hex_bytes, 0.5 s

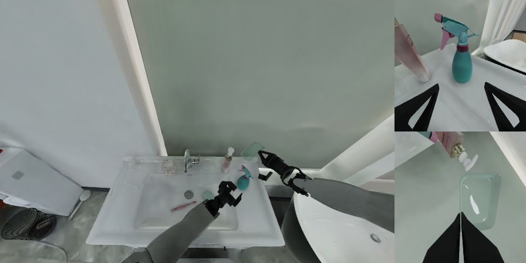R 338 565 411, -37 26 89, -77 -62 -14, 2. L 233 803 319, 74 31 59, 63 -1 -78, 89. Base. Camera 1039, 1 71 71, 100 -1 0

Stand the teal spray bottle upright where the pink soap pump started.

800800800800800800FFF7F78008A98027FD800009800800800
